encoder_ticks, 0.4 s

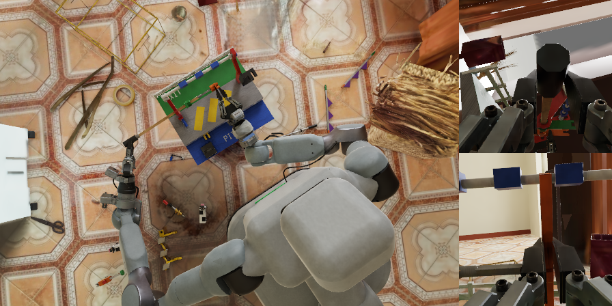R joints -53 67 -34 98 5 15 66, 498 -38 437, 97 -2 25, -2 -100 0, 8. L joints 55 -25 13 -72 -127 22 63, 508 338 415, 74 -65 20, -26 0 96, 22. Camera 223 91 1533, 4 -3 -100, -56 -83 0
1446,2815,1661,3166,2101,2221,2798,8,2677,1768,2201,1228,601,2296,2761,22

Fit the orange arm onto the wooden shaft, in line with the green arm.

1447,2821,1660,3163,2098,2217,2799,0,2677,1768,2201,1228,601,2296,2761,0
